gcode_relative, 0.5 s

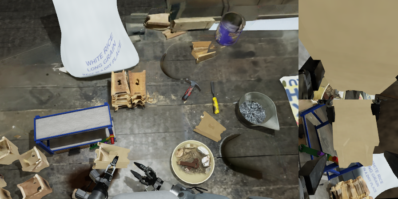R 290 53 263, 58 81 6, 28 -27 92, 80. L 329 133 276, 86 -36 -37, 29 -27 92, 72. Camera 68 -4 1494, 43 -3 -90, -5 -100 1

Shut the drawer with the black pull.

T1 G91 G1 X38.1 Y-81.7 Z-14.7 A-4.2 B12.8 C-6.8 S81.4
T2 G91 G1 X25.5 Y49.0 Z41.6 A12.3 B-1.5 C-0.7 S50.2
